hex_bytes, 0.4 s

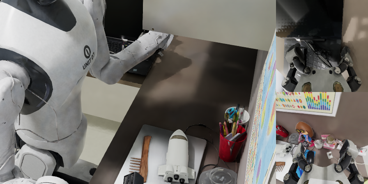R 50 691 368, 96 25 -8, -9 -1 -100, 120. L 61 936 1503, -14 63 76, 87 45 -21, 120. Camera 967, 0 64 77, 100 0 0

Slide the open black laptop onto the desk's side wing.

80080080080080080000084E7BD79B8017F7801001
